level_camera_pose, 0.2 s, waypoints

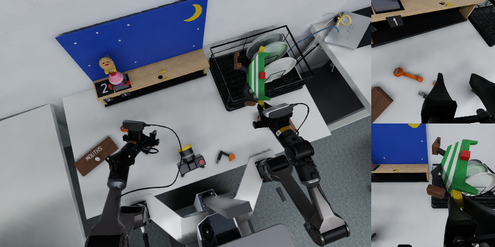R 284 813 300, -28 48 83, 95 -1 32, 16. L -158 921 228, 23 76 61, 97 -16 -17, 55. Camera 1080, 0 96 28, 100 0 0
R571703325472548583595499532016 L460730307523576561597484483055

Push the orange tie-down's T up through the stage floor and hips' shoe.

R571703325472548583595498532000 L463734310520567571597476495056
